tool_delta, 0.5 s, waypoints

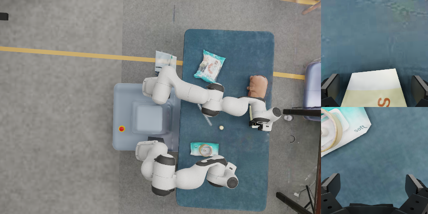R 472 1820 -450, 2 100 -1, 85 -2 -52, 80. L 806 2001 -158, -6 93 -36, -99 -2 12, 85. Camera 2014, 3 100 0, 100 -3 0

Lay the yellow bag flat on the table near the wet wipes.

R455541467502499513505 L501497502502501501499
